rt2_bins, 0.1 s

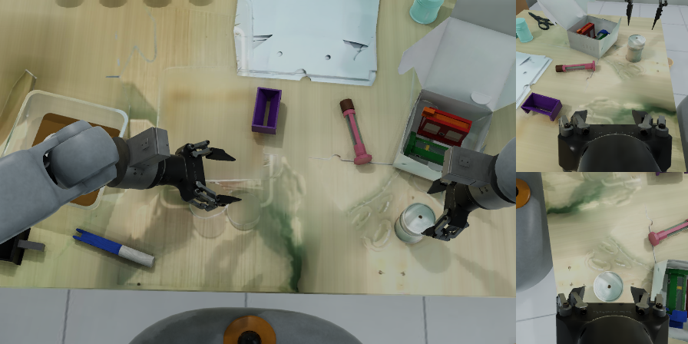R 406 -302 125, 3 25 -97, 98 -18 -1, 73. L 450 32 146, 13 -70 -70, -98 -18 0, 72. Camera 91 -19 1251, 32 1 -95, 3 -100 0

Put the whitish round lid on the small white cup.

0 127 125 140 128 128 128 70 128 128 128 128 128 128 75
